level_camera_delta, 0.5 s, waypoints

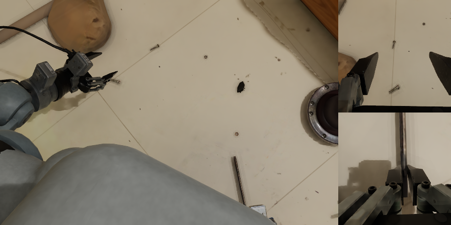R 234 1176 -100, -8 92 38, 98 1 18, 8. L -165 967 301, 60 62 51, 65 0 -76, 66. Camera 1207, 0 99 17, 100 0 0

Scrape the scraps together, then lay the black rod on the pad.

R487480555503473500492 L546508459493527510468
